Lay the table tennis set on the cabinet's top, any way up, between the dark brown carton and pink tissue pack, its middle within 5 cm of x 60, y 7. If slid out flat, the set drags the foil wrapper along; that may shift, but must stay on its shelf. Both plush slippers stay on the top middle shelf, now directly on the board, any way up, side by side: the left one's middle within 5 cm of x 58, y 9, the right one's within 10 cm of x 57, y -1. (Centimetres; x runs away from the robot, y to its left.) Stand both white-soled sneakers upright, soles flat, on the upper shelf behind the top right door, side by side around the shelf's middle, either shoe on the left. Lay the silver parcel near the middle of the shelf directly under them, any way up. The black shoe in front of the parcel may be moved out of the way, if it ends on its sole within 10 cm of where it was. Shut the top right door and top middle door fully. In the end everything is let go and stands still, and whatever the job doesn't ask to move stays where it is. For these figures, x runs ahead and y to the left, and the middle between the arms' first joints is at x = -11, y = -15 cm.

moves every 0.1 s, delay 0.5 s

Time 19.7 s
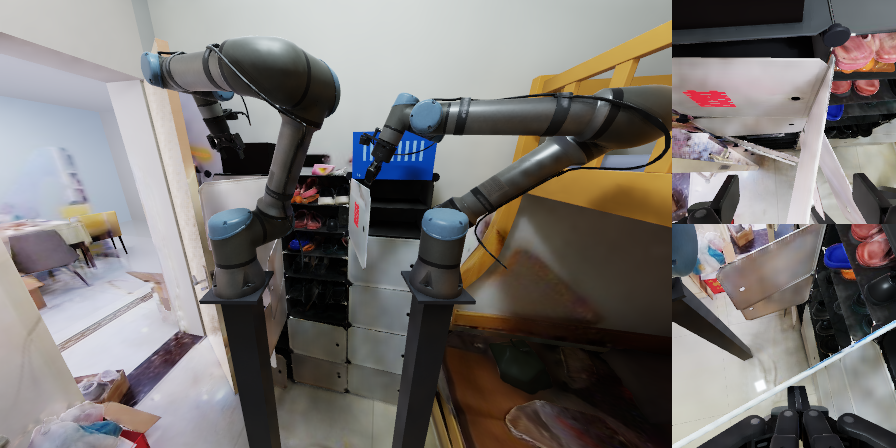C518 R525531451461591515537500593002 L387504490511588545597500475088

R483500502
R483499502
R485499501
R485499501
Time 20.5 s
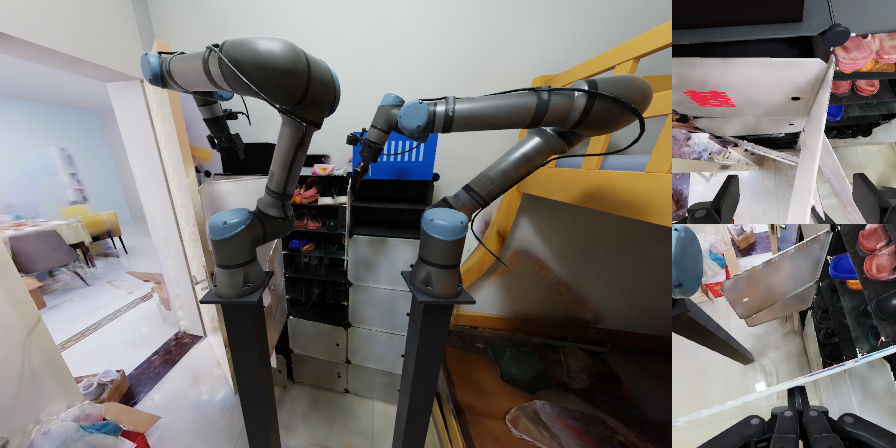C518 R514531452461591515537500593002 L387504490511588545597500475088

R486493503
R487485503
R495473503500501499498
R503467502499502499498
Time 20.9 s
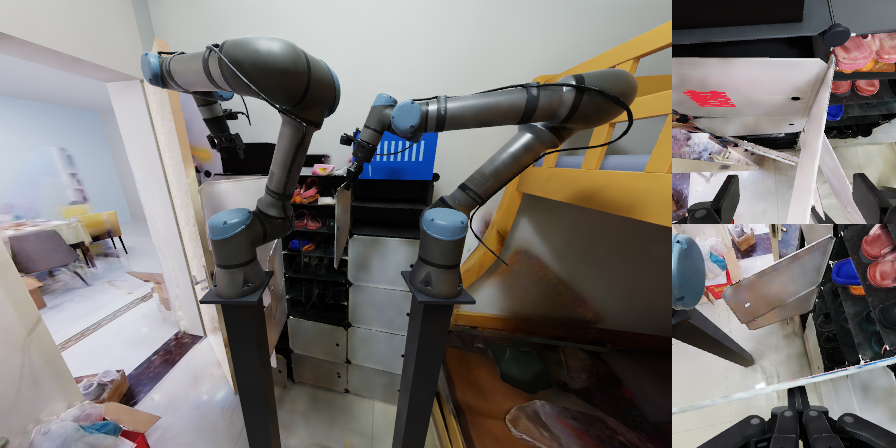C518 R508531452461591515537500593002 L387504490511588545597500475088

R511461502499503499498
R512462502500503500498
R521461503500505500498
R530461504500507500498
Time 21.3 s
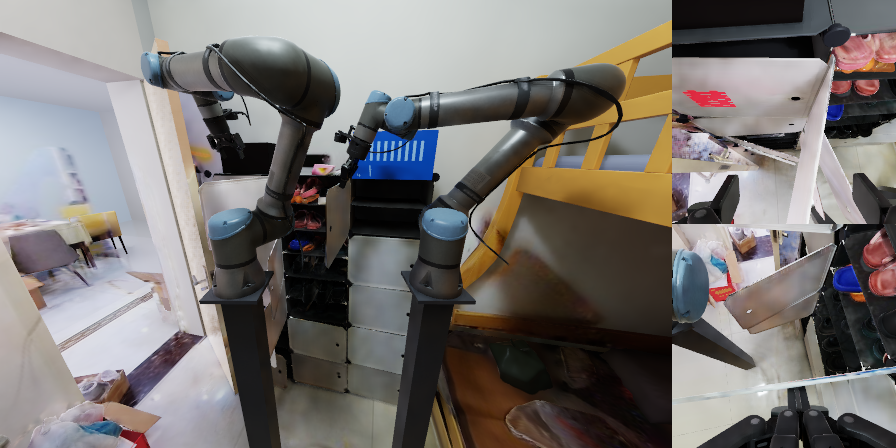C518 R504527453461591516537500593002 L387504490511588545597500475088

R541460505500510500498
R545460504501511500498
R548461505501512500514
R548460505500512501505
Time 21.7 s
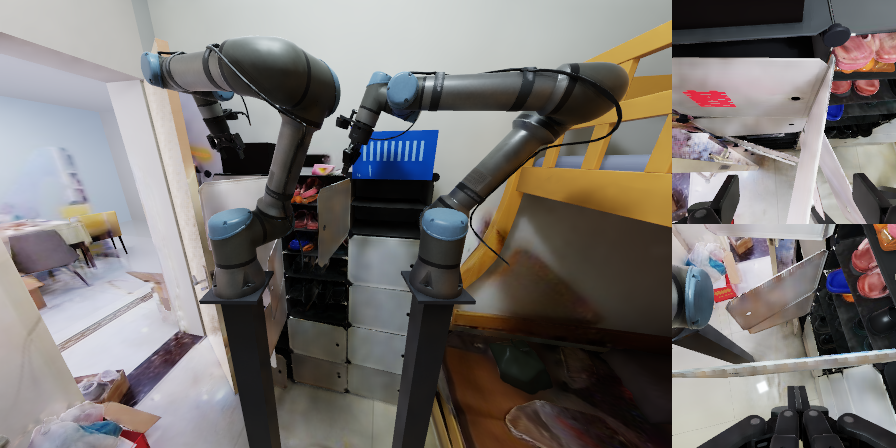C518 R507514454463591516540500592002 L387504490511588545597500475088

R548460505500512501507
R548460504500511501495
R548461504501511500500
R548461505501511500500
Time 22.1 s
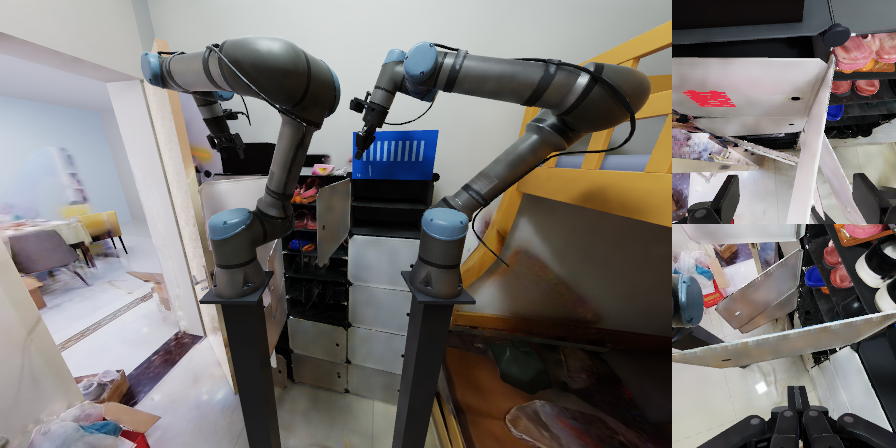C518 R521500455465591521550500586002 L387504490511588545597500475088

R548460505501512500505
R548460505500512500505
R548461505500512500507
R548461505500511501500
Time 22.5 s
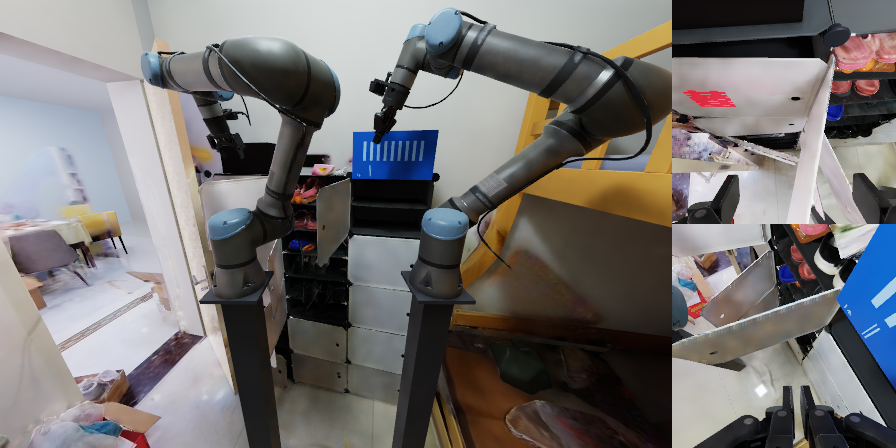C518 R538486457468591525562500578009 L387504490511588545597500475088

R531475503500507501500
R513489501500503500500
hold
hold
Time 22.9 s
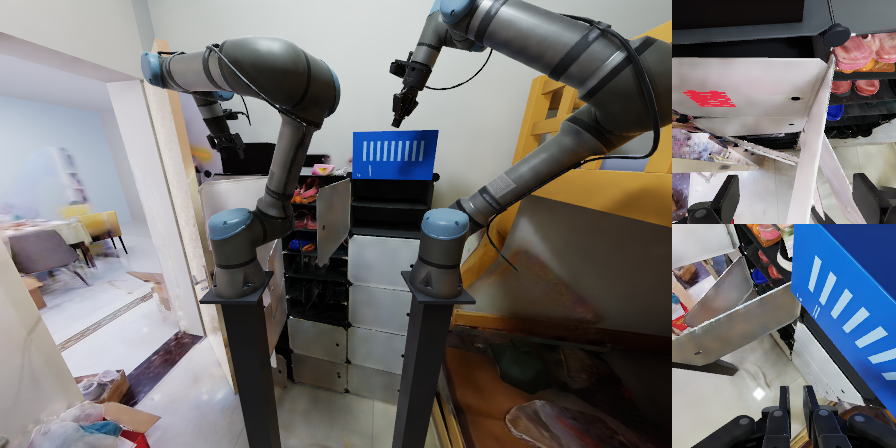C518 R555472459472591531573500568014 L387504490511588545597500475088

hold
hold
R504502501500502500500
R512506504500506500500
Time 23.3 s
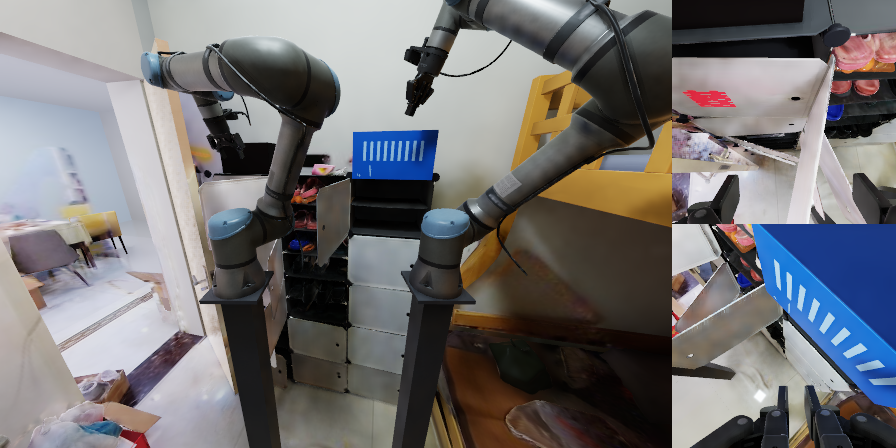C518 R565464460474591533578500562016 L387504490511588545597500475088

R525512508499512500500
R538518511498519499500
R550523510498524499500
R560528508498528499500
R569531503498531499500
R573533496497532499500
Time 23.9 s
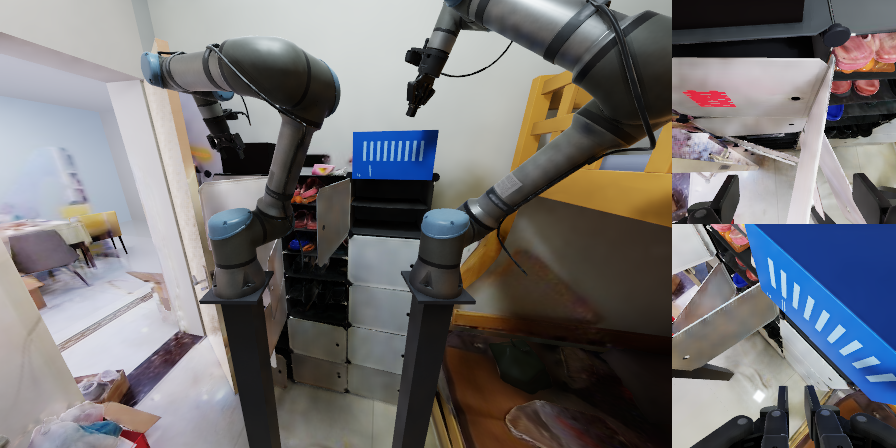C518 R567465461475591534581500559016 L387504490511588545597500475088

R574533488497533500500
R573533480497532500500
R568531475498531500500
R559529472498527500500
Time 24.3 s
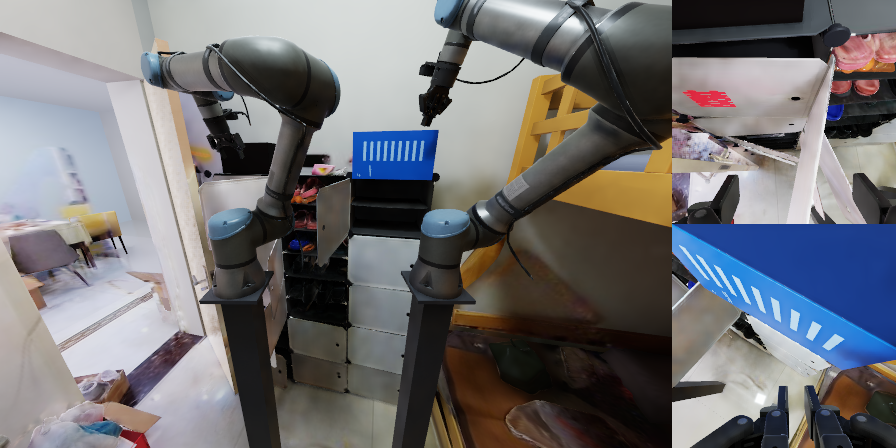C518 R582472464485592537593500537016 L387504490511588545597500475088

R548525472499523500500
R535519476499517501500
R521512484499511500500
R510505493499505500500
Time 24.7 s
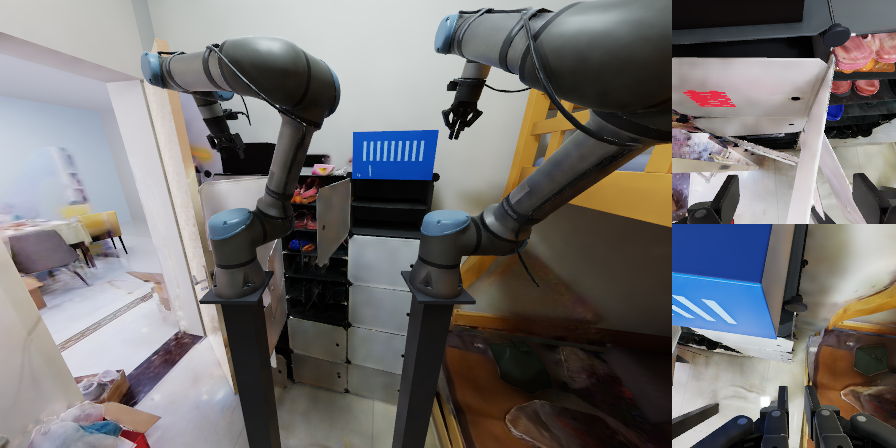C518 R612485460502593536600500492016 L387504490511588545597500475088

R503503499
hold
hold
hold
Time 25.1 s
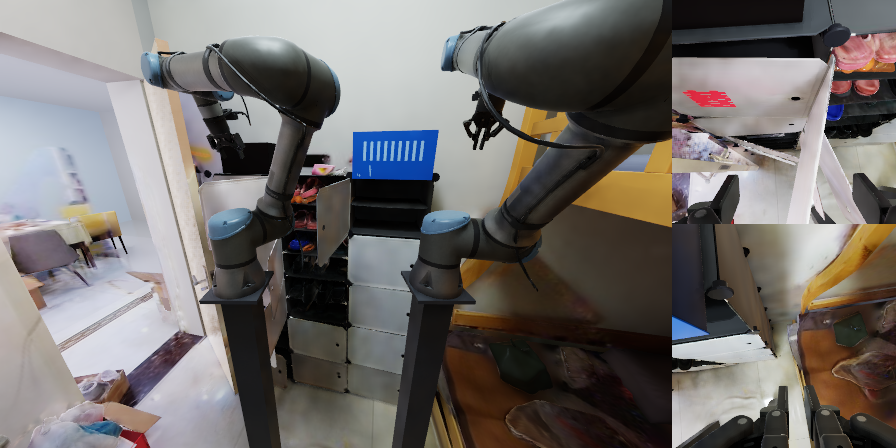C518 R628493450511594533594500466016 L387504490511588545597500475088

L504501501500500498500
L516504503501500493500
L534506507502500486500
L552508509502500479500
L568505511502499472500
L579502510501498466500
L587495509500496461500
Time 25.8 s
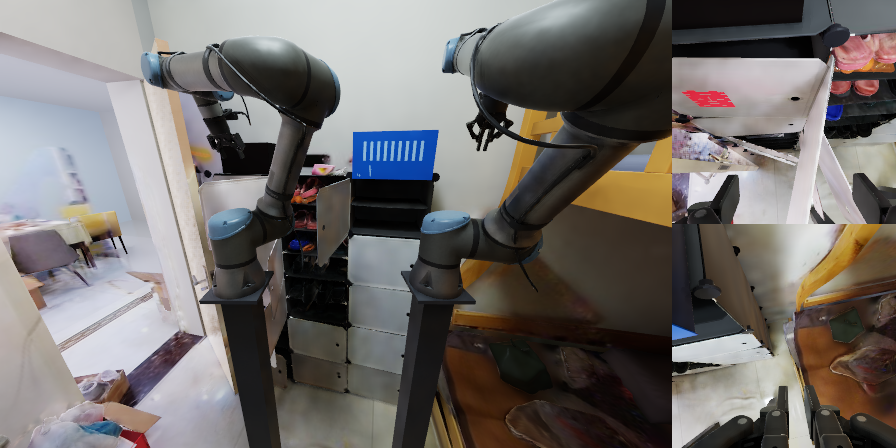C518 R630494449513594532593500463016 L387504490513588545597499475088

L590488508498494457500
L588481507496491454500
L582475507493489452500
L572470507490488452500
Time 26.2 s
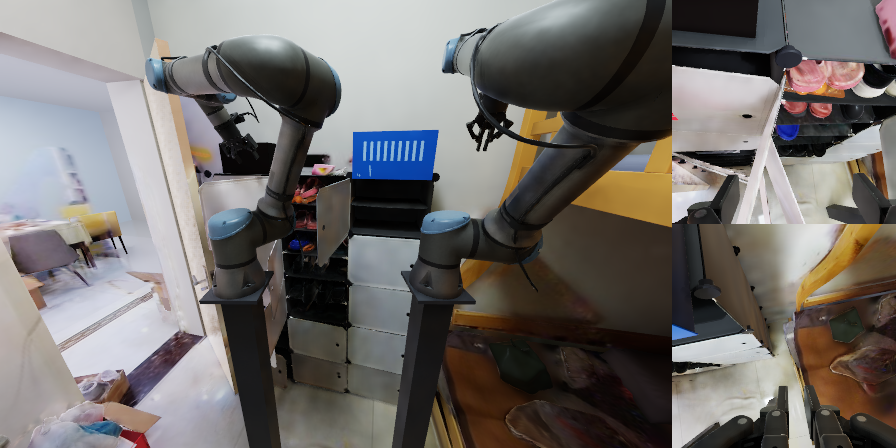C518 R630494449513594532593500463016 L406507494536580548593473475088

L560468508487487452500
L547471509484485452500
L534476511482484454500
L522483512480483457500
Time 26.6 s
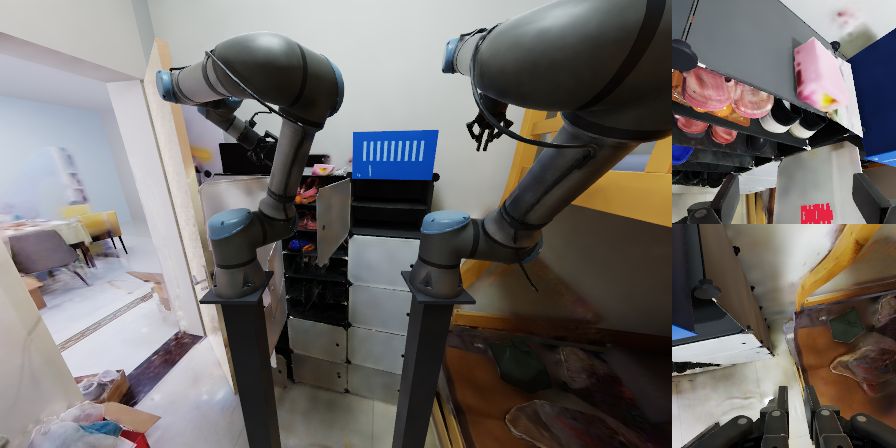C518 R630494449513594532593500463016 L434503497565557550572433481088

L512491513479483462500
L505500512479484465500
L501506510481485470500
L498511508482487475500
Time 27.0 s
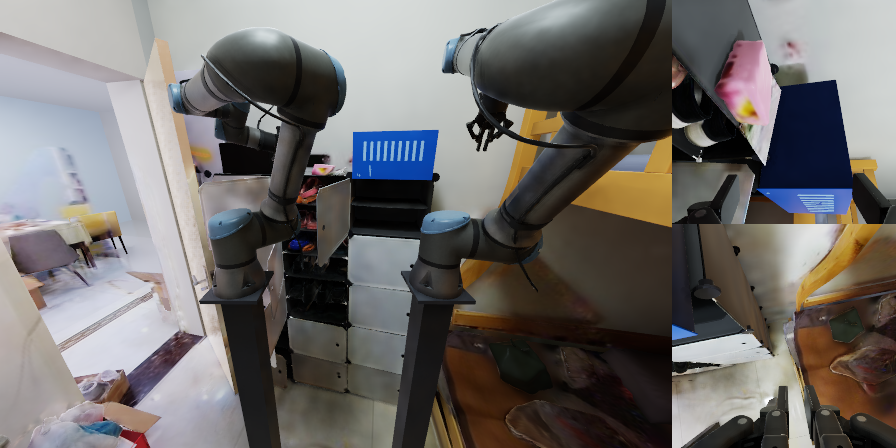C518 R630494449513594532593500463016 L459491500580515559514401505088

L496512506485489481500
L496512504488492486500
L498508502493495491500
L499504500497498496500
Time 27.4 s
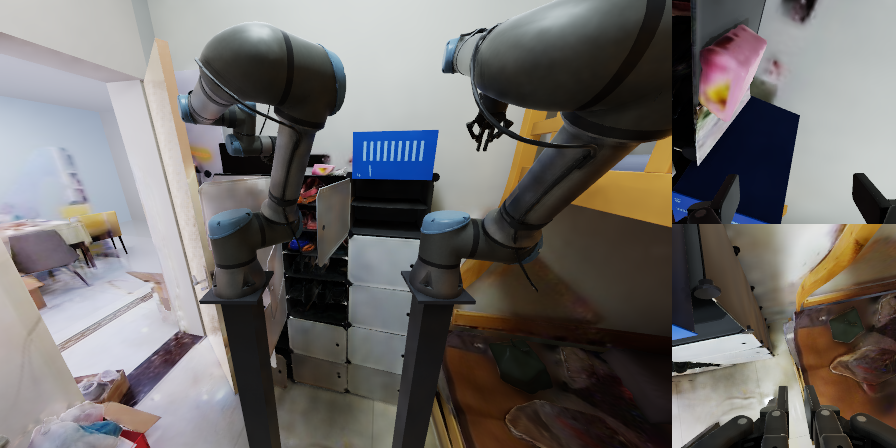C518 R630494449513594532593500463016 L463489504568495573464411527088

hold
hold
hold
hold
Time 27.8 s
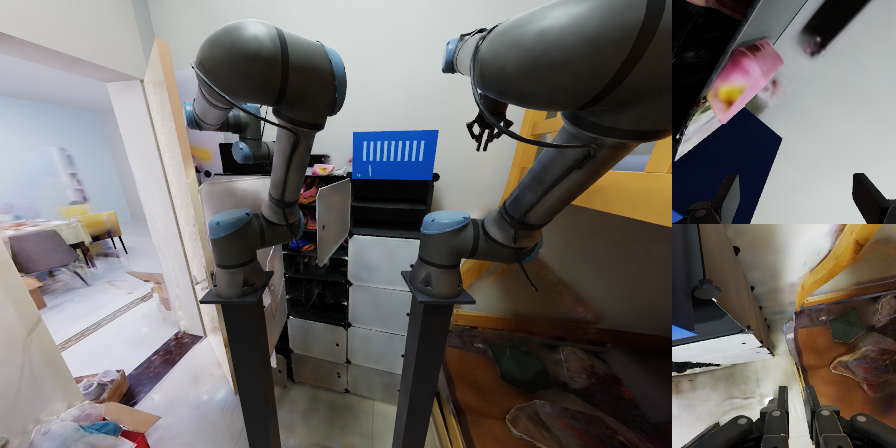C518 R630494449513594532593500463016 L462492507556495582441428536088

L501501502499499499500
L502505505497498496500
L505511510493497491500
L508518515490495485500
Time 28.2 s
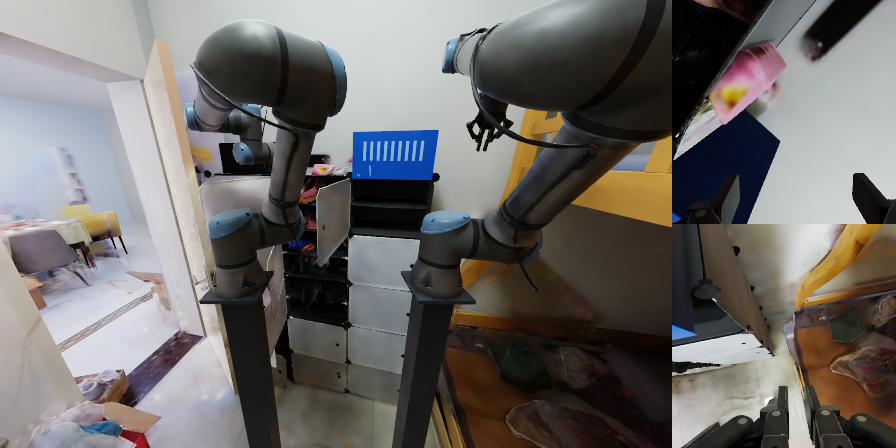C518 R630494449513594532593500463016 L462493506555495583439429536088

L512526518486494482500
L515535518484492480500
L517543516481492480500
L520550511480491480500
L520554507480490481500
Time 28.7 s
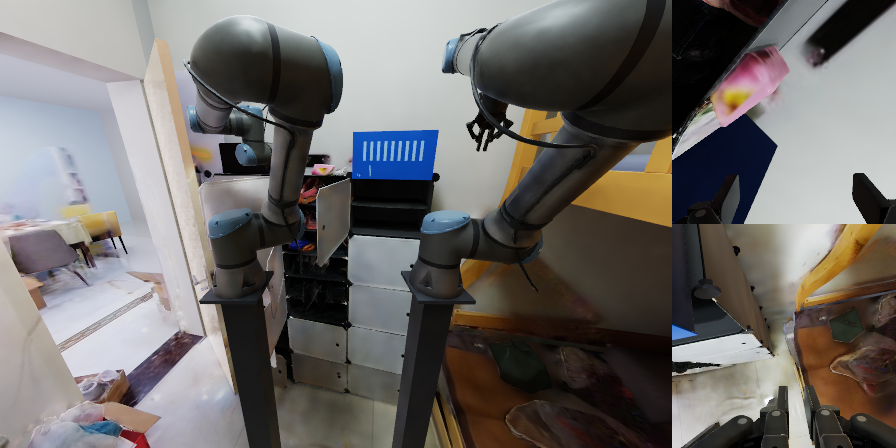C518 R630494449513594532593500463016 L463495509553495585433436538088

L521558501480489483500
L520556496482490486500
L518552492484491489500
L514545490486492492500
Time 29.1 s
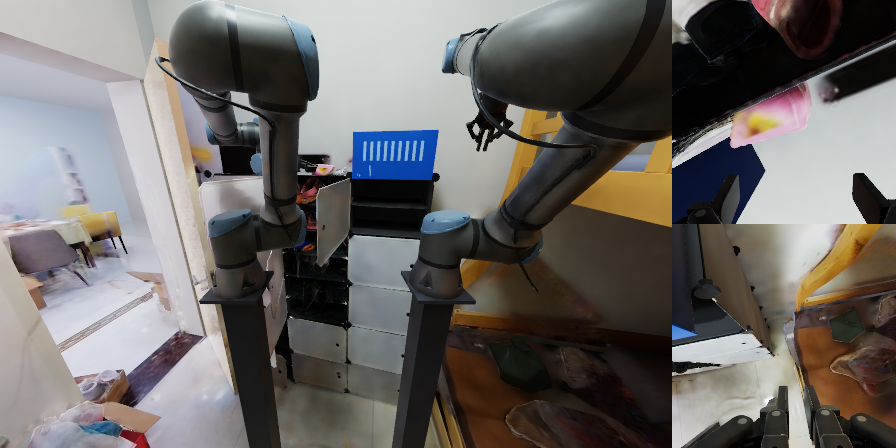C518 R630494449513594532593500463016 L468508515544501590417462541088

L510535491489493495500
L506522493493496497500
L503510496498498499500
L501503499
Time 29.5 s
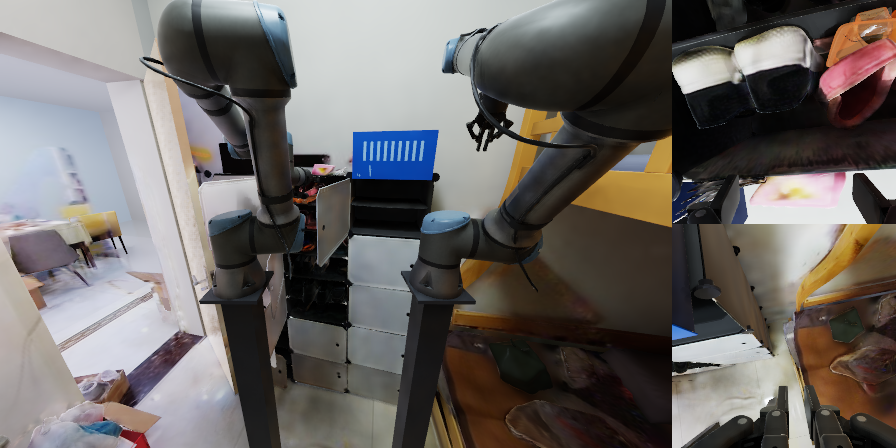C518 R630494449513594532593500463016 L476528515533515593407490535088

hold
hold
hold
hold
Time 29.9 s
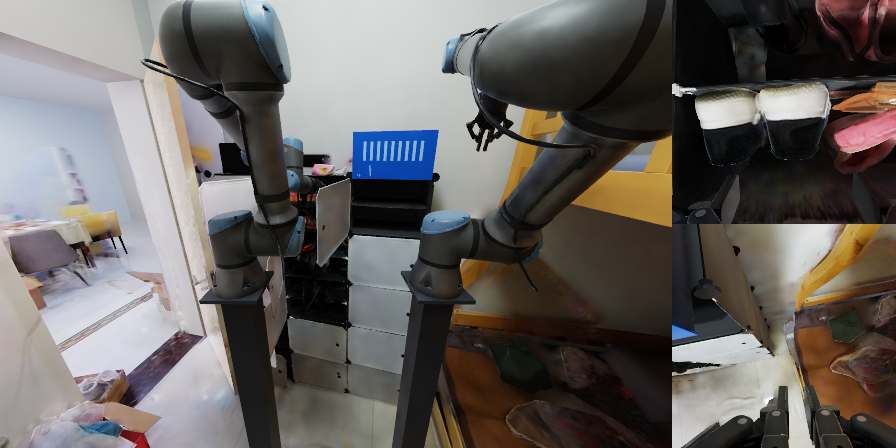C518 R630494449513594532593500463016 L479539512528524593404500529088

L501503505502499499500
L501506510505498498500
L502510513507497498500
L502510513507497498500
L502509511506497498500
L502508511505498498494
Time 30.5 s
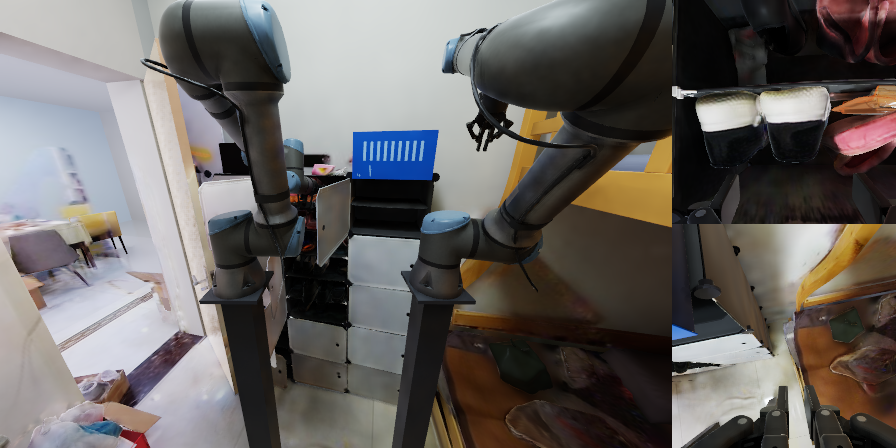C518 R630494449513594532593500463016 L479540512527524593404499528088

L502508512505498499494
L503509514505497499494
L503509514506497498500
L503509513505497498500
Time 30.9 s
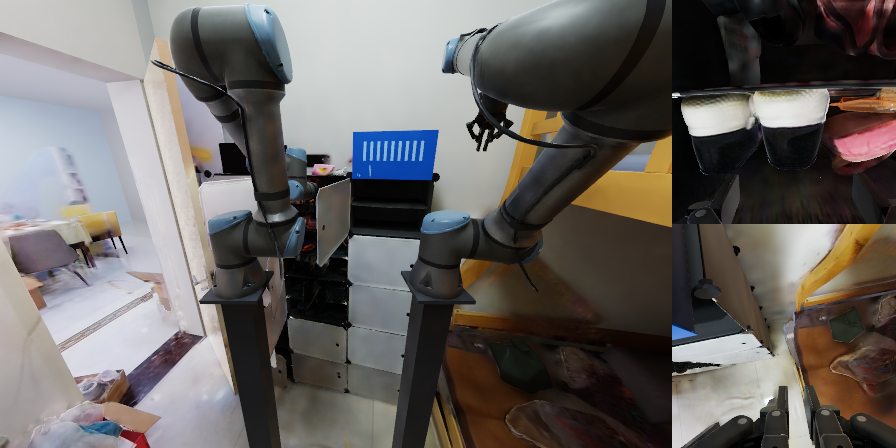C518 R630494449513594532593500463016 L480542517524515596403499525088

L502506513504498499500
L503505514
L503502516
L503503516501499499500
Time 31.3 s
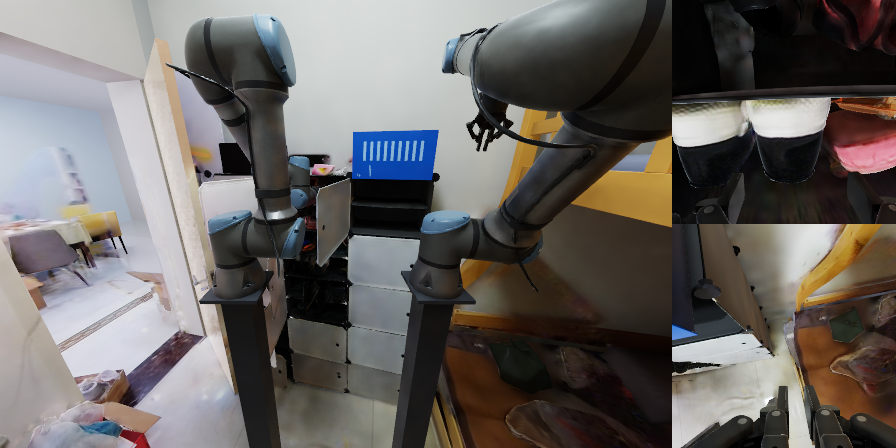C518 R630494449513594532593500463016 L481545521522508597402499522081

L503502515
L503502514502499499500
L503501513
L502502511
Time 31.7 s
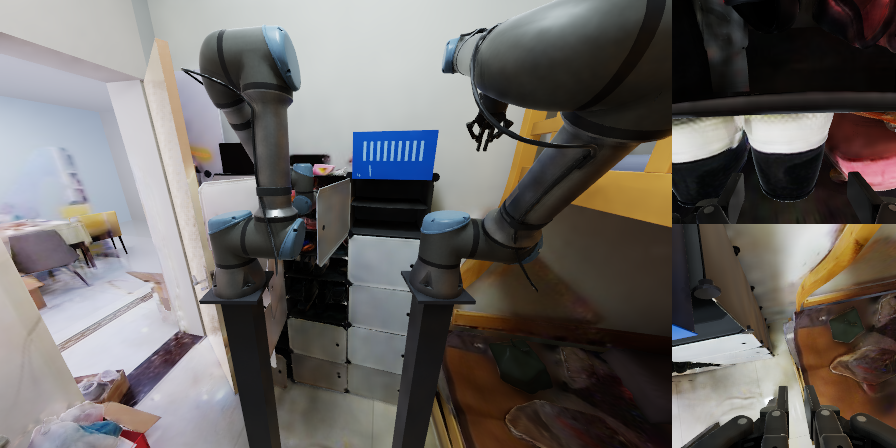C518 R630494449513594532593500463016 L482547526519504598402500519081

L502502510
L502502509500499500500
L502501509
L502501508
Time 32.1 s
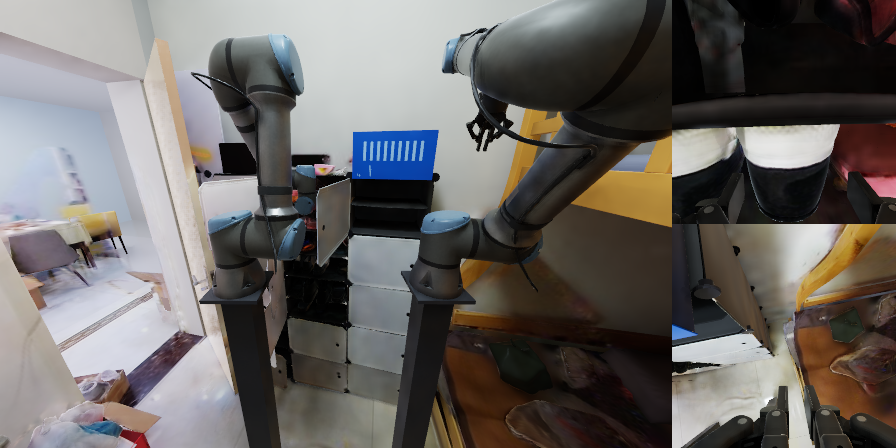C518 R630494449513594532593500463016 L483548532518502598402500518081

L501501507
L501501506501500500500
L501501505
L501501505
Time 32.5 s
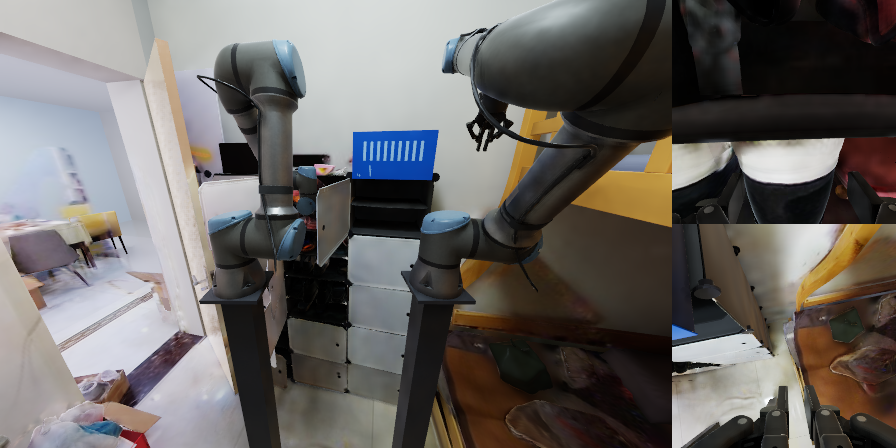C518 R630494449513594532593500463016 L483548535518502598402500518081

L501501505
L501500504
L501500504
L501501503
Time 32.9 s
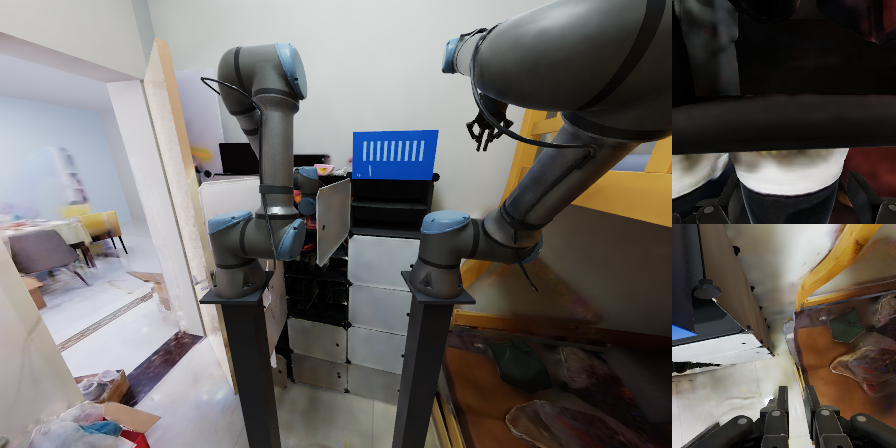C518 R630494449513594532593500463016 L484549538517501598402500517081

L500501503
L500501503
L500500503
L501501503500499500500
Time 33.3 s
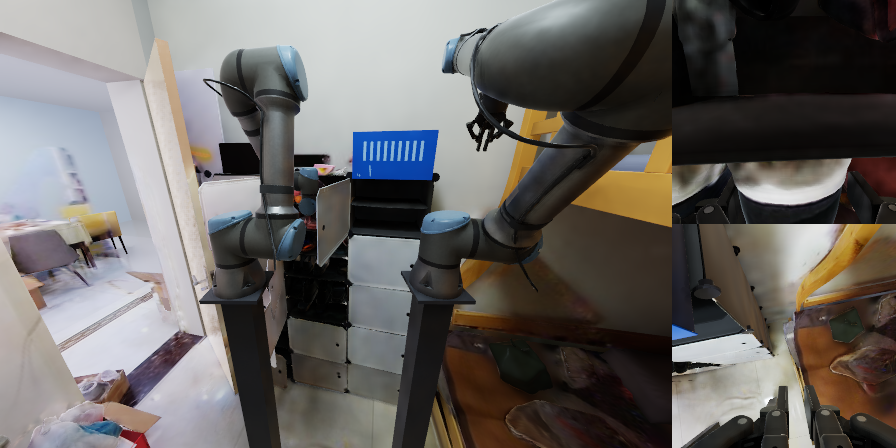C518 R630494449513594532593500463016 L484549539517501598402500517081

L500501502
L501501503
L500500503
L501501503
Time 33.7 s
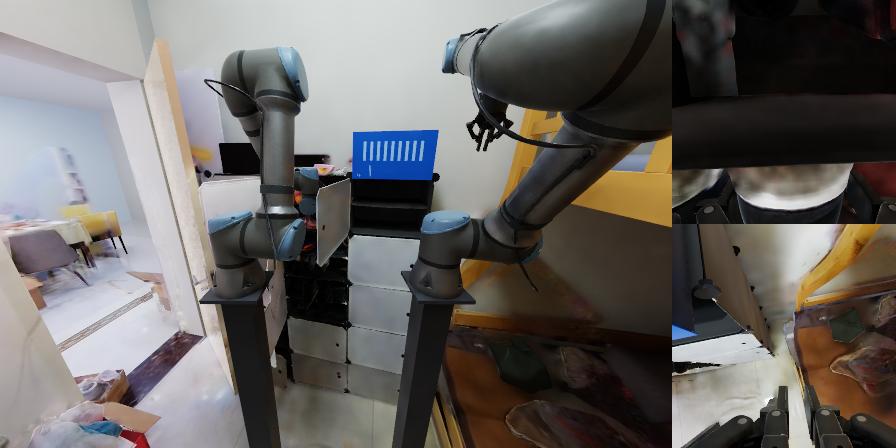C518 R630494449513594532593500463016 L484549540517501598402500517081

L500501502
L500501503
L500500502
hold
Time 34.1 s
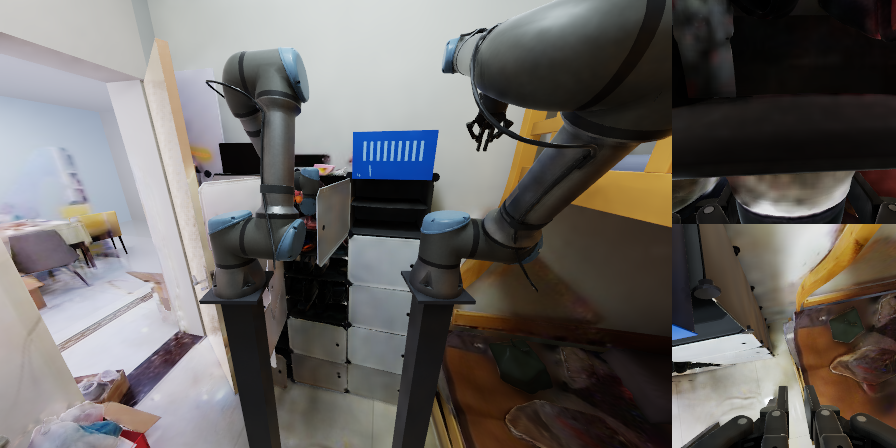C518 R630494449513594532593500463016 L484549541517500599401500517081

hold
hold
L500501500500500500460
L500501500500500500460
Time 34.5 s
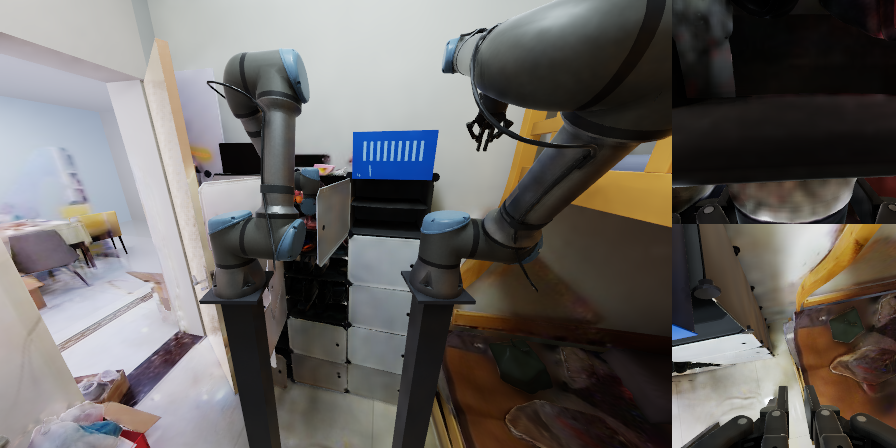C518 R630494449513594532593500463016 L485549542517500599401500517081

L500500500500500500460
L500500500500500500460
L500500500500500500460
L500500500500500500460
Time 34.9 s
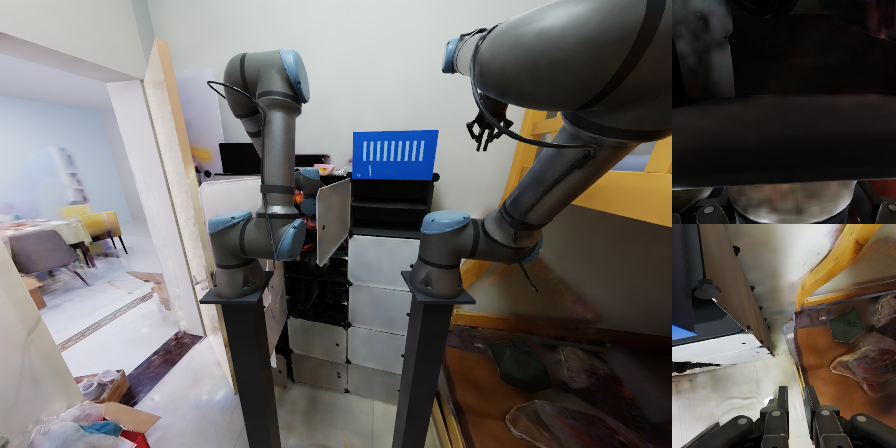C518 R630494449513594532593500463016 L485549542517500599401500517081

L500500500500500500460
hold
hold
hold
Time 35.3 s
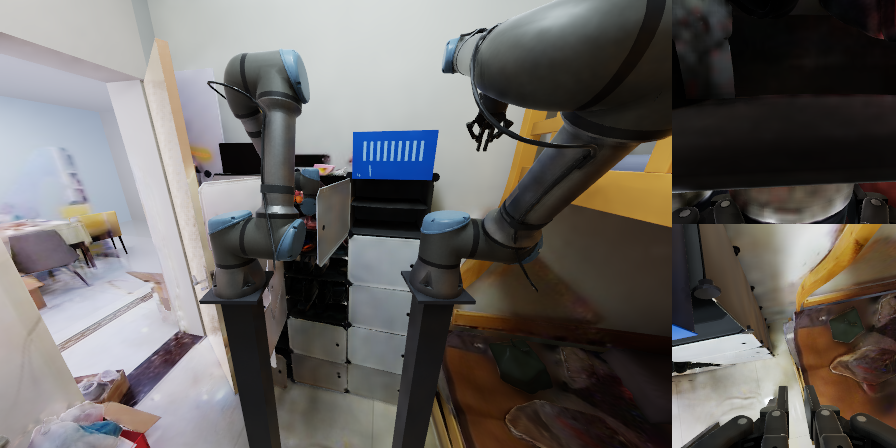C518 R630494449513594532593500463016 L485549542517500599401500517068

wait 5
L496488482499503500490
L493476463498506501490
L492476462498505501490
L495485475499503500490
L496495485498501500490
L496495484
L496495485498501501490
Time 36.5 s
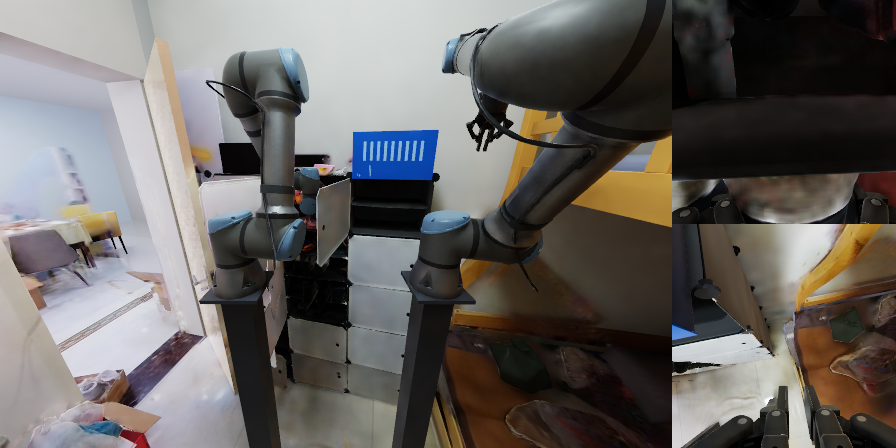C518 R630494449513594532593500463016 L484548539518502598402500518068

L496495485
L496494485498501501490
L496495485
L496494485497501500490
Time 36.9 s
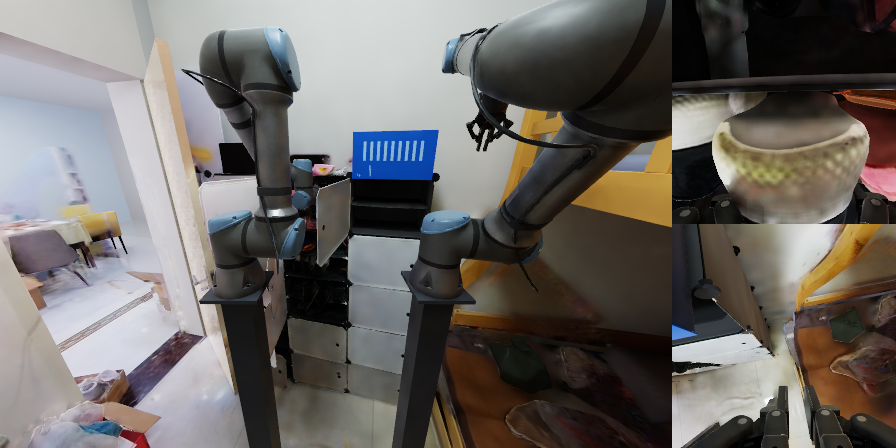C518 R630494449513594532593500463016 L482543529522504597403500522067

L496493485497501501490
L496492485496502501490
L496492486497501501490
L496492486496501501490
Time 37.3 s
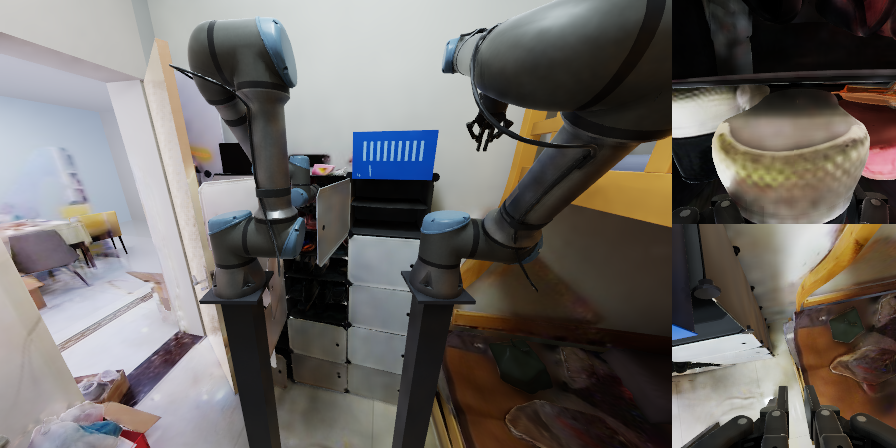C518 R630494449513594532593500463016 L481541524523507597403500523067

L497492486496501501490
L496492486496501501490
L496492487497501501490
L493483472491502503490
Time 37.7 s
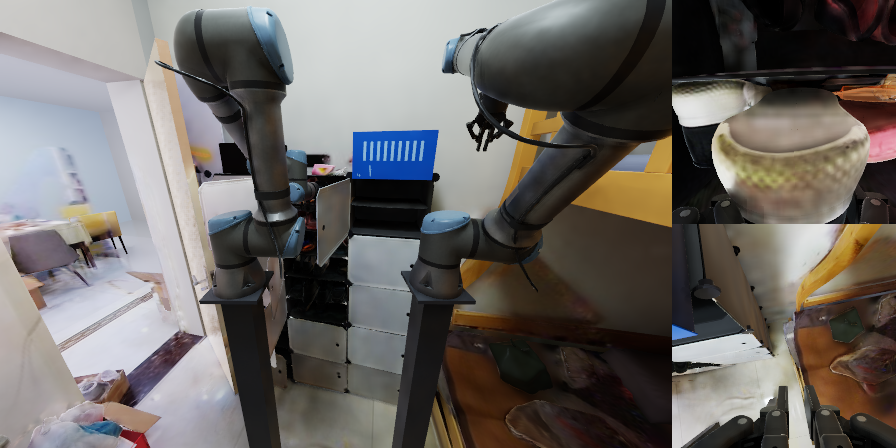C518 R630494449513594532593500463016 L480540519525511596403500525067

L490473458485503505490
L491460450483500505490
L494456454484498504490
L499450460486494503490
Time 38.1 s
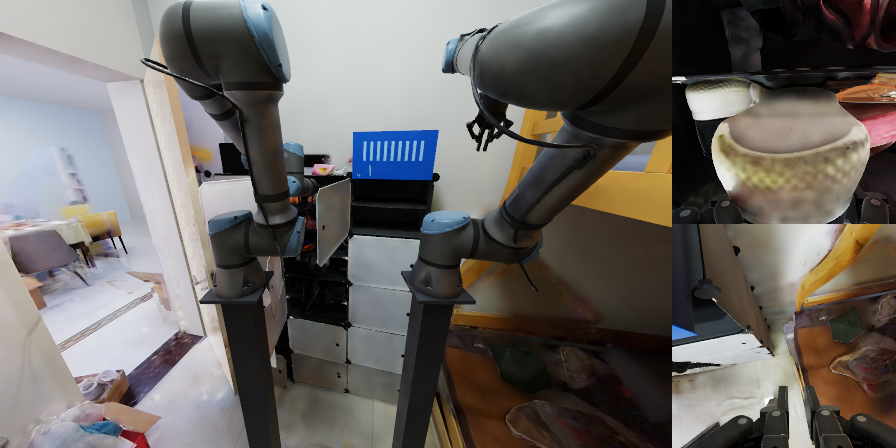C518 R630494449513594532593500463016 L478537513526517595404500526067

L501446464487492502490
L504443466488490502490
L504443467489490502490
L506444466489490502490
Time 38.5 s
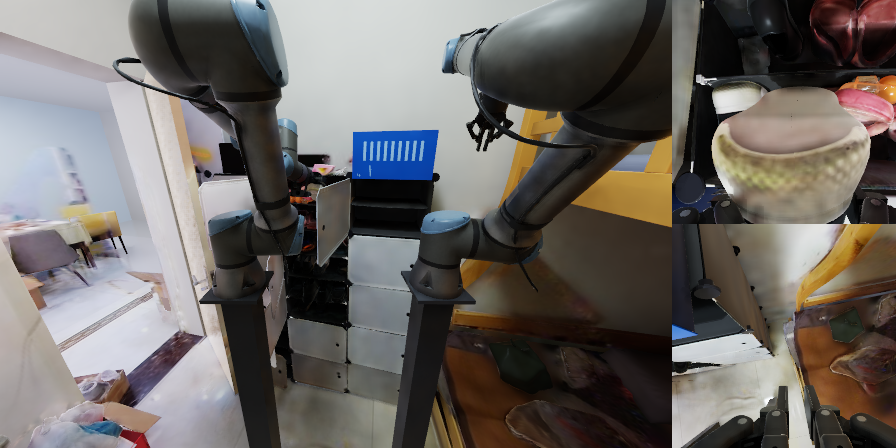C518 R630494449513594532593500463016 L475528499526535590404500528067

L507446466490491502490
L514449465495493501490
L520453464499495501490
L529457462504497500490
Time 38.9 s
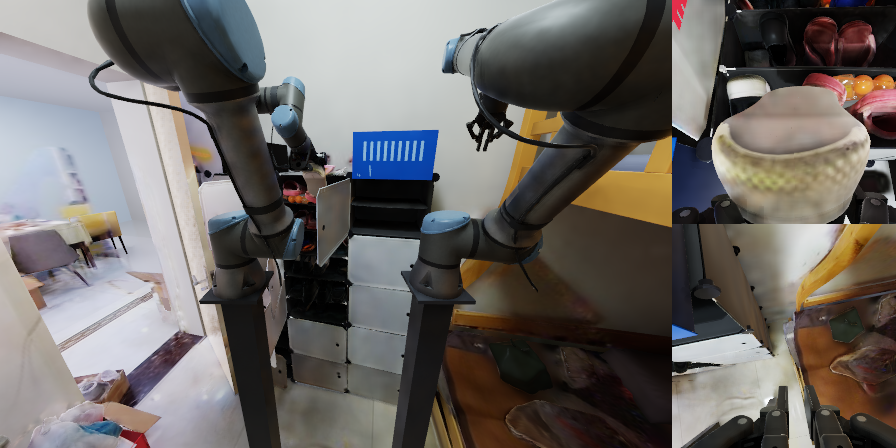C518 R630494449513594532593500463016 L476509485516550585402501518067

L532458462506497500490
L535459461508498499490
L535459461508498499490
L535460461508499499490
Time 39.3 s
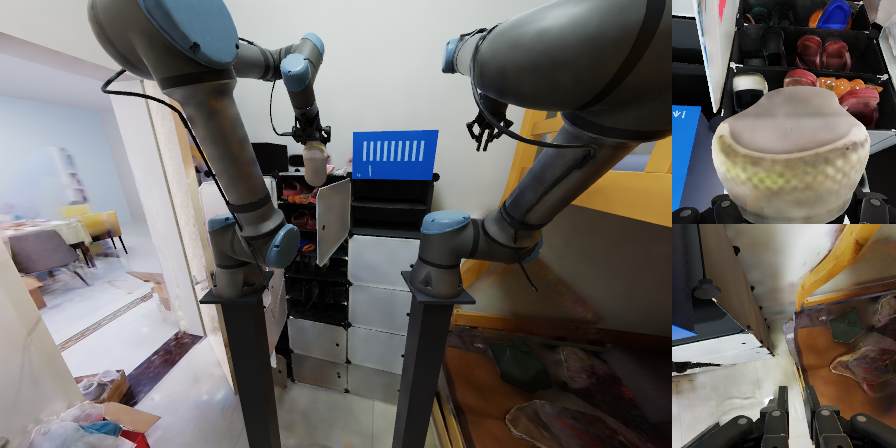C518 R630494449513594532593500463016 L478492475506559580400500508067

L535459461508499500490
L522474475506499500490
L510488489
hold
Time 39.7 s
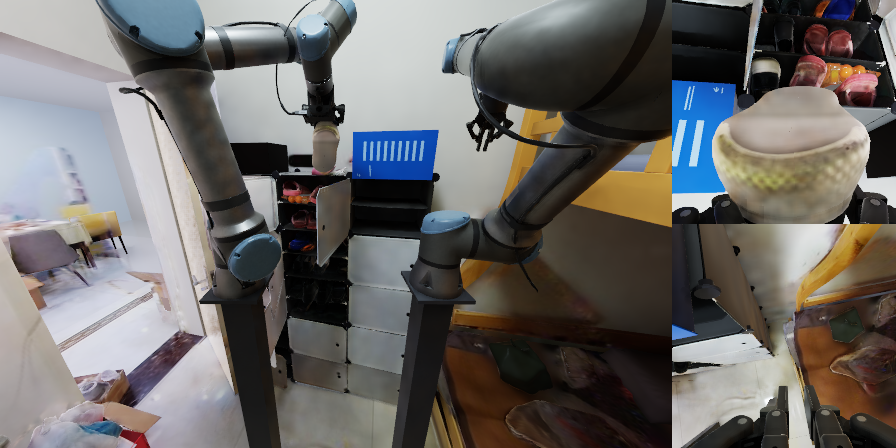C518 R630494449513594532593500463016 L491475459503553585400500504067

hold
hold
hold
L502503500
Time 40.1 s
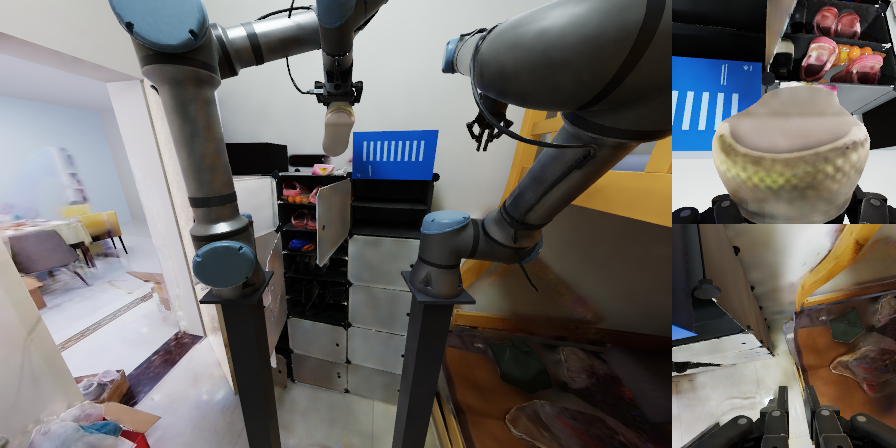C518 R630494449513594532593500463016 L501463448502545589400499503067

L509511501499502500490
L520524502499504500490
L530536502499507500490
L538547501500509499490
L543556500499511499490
L547563499500512500490
L548567498500512500490
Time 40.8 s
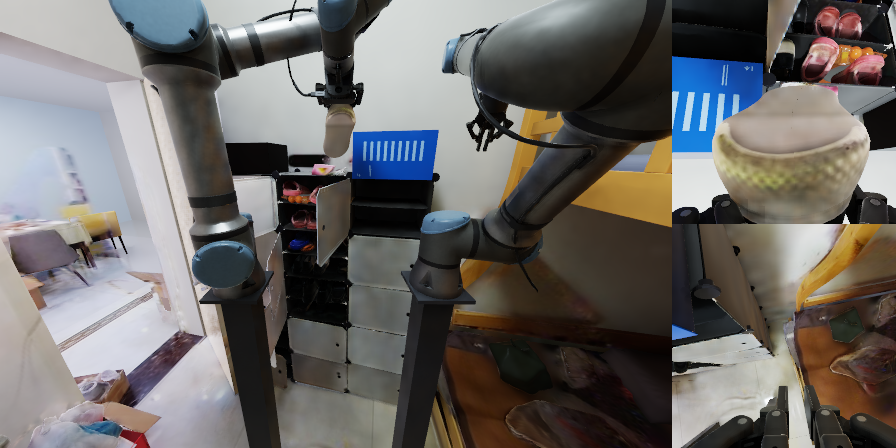C518 R630494449513594532593500463016 L503465448503545589400500503067

L547569495501513500490
L544569493501514499490
L540568490502514499490
L536564489503514499490
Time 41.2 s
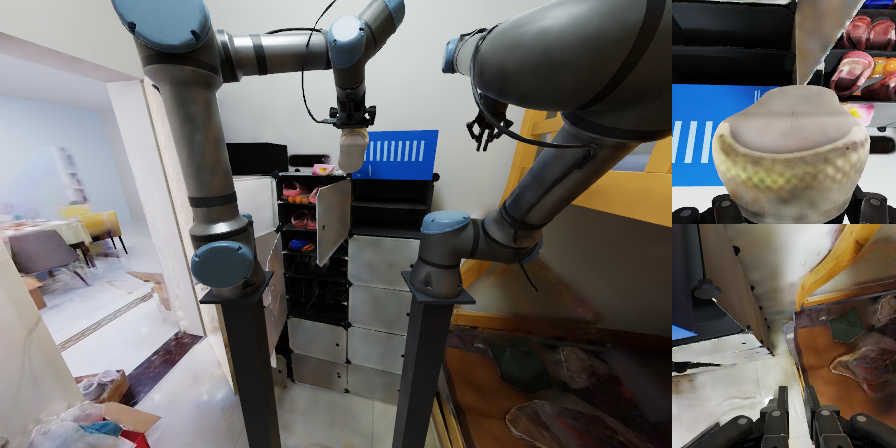C518 R630494449513594532593500463016 L516482448513546588401501515067

L531559487503513500490
L525552487503512500490
L520544487503510500490
L514536489503509499490
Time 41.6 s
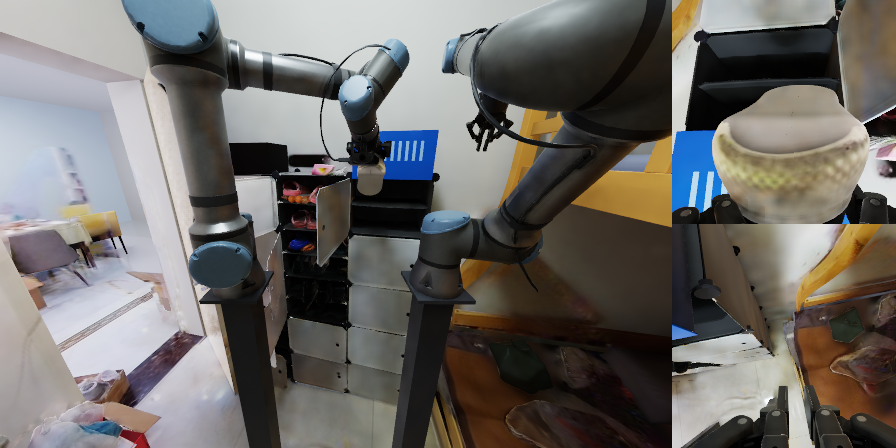C518 R630494449513594532593500463016 L533507447528545585405501531067

L510526491502507499490
L506517495501504500490
L503506498
L501502499
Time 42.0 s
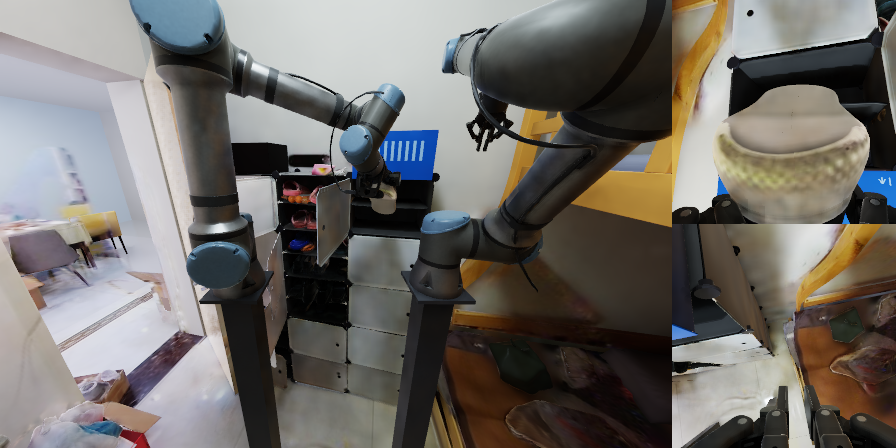C518 R630494449513594532593500463016 L544527442541542581411501545067

hold
hold
hold
hold
